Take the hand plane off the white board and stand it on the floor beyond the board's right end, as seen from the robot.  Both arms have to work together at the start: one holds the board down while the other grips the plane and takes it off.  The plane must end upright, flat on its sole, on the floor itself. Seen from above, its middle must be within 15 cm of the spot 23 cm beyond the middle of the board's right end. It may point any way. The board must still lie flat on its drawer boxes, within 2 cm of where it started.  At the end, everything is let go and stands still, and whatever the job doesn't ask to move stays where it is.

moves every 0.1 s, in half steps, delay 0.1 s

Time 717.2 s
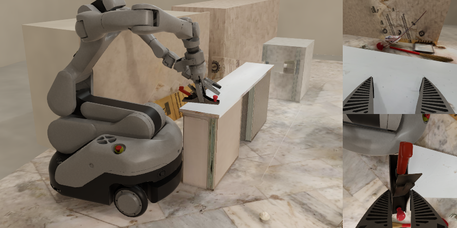C520 R544640690522596519525476594051e480548602 L578660789584552485483500401119e454554832

R495512427500510500490 L492512501
R495514427500510500490 L492512501
R498518429499510498490 L492512501
R496522429500508500490 L492512501
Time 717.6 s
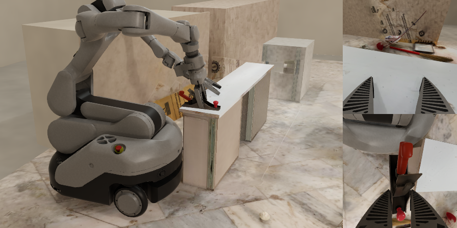C520 R543642675524596517532476592051e472549594 L578660789584552485483500401119e454554832

R497522431500508500490 L492512501
R495530434500510500490 L492512501
R492536437500510500490 L492512501
R490540438500510500490 L492512501
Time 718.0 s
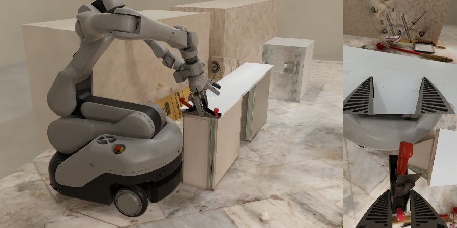C520 R543647661525596515538476589051e464551587 L578660789584552485483500401119e454554832

R492546441500510500490 L492512501
R491552446501510502490 L492512501
R492554448501508502490 L492512501
R493558451500508500490 L492512501
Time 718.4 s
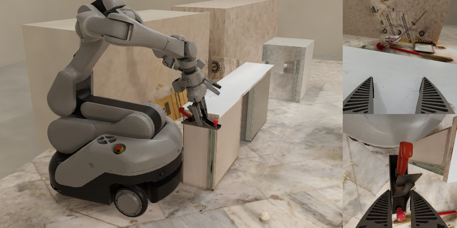C520 R542656650526596513544476586051e457555583 L578660789584552485483500401119e454554832

R491564457500510500490 L492512501
R490564459501510502490 L492512501
R493566462501510502490 L492512501
R492572467500510500490e482546498 L492512501
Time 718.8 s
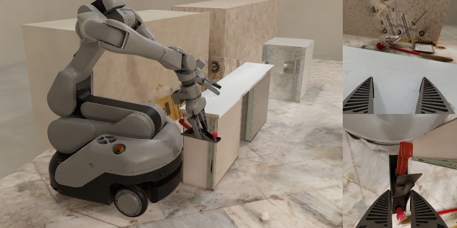C520 R541667641527595512550475583051e453560581 L578660789584552485483500401119e454554832

R489572470498510501490e483548500 L492512501
R485576476501510502490 L492512501
R488576479501510502490 L492512501
R490576478501510502490 L492512501
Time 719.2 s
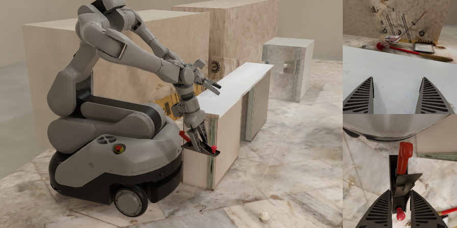C520 R541680635528595509556475579051e451568581 L578660789584552485483500401119e454554832

R488578483501510502490 L492512501
R486580486498510501490 L492512501
R485580488498508501490 L492512501
R487578492501508502490 L492512501
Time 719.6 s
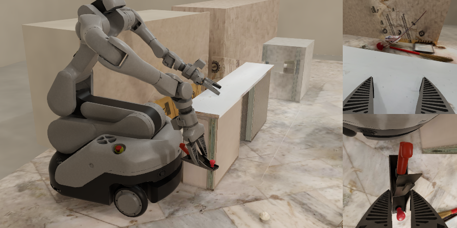C520 R540695631529595507562476574051e450575583 L578660789584552485483500401119e454554832

R487580492501508502490e495552515 L492512501
R487580492501508502490e493554517 L492512501
R480582497501510502490 L492512501
R482582498499510503490 L492512501
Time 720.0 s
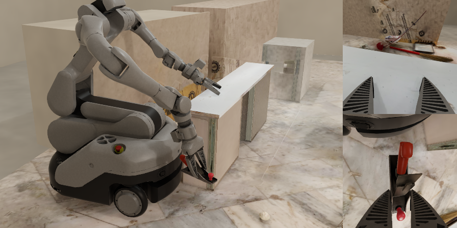C520 R538709628529596505567475570051e450583586 L578660789584552485483500401119e454554832

R489576500500508500490 L492512501
R488576502500508500490 L492512501
R486578503500508500490 L492512501
R486578503500508500490 L492512501
